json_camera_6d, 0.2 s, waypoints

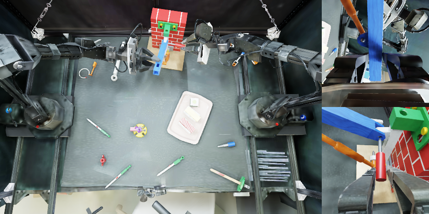R 92 -251 787, -84 -12 53, 18 -98 5, 13. L -14 -164 722, 99 17 -2, 7 -55 -83, 22. Camera 877, 1 -23 -97
{"right": {"position": [0.092, -0.251, 0.787], "rotation": [-0.509, -0.140, -0.849, 0.179, -0.982, 0.054], "gripper": 0.013}, "left": {"position": [-0.014, -0.164, 0.722], "rotation": [0.151, -0.816, 0.559, 0.074, -0.554, -0.829], "gripper": 0.022}}

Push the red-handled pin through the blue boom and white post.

{"right": {"position": [0.089, -0.249, 0.787], "rotation": [-0.508, -0.132, -0.851, 0.178, -0.983, 0.045], "gripper": 0.000}, "left": {"position": [-0.014, -0.164, 0.722], "rotation": [0.151, -0.816, 0.558, 0.073, -0.553, -0.830], "gripper": 0.000}}
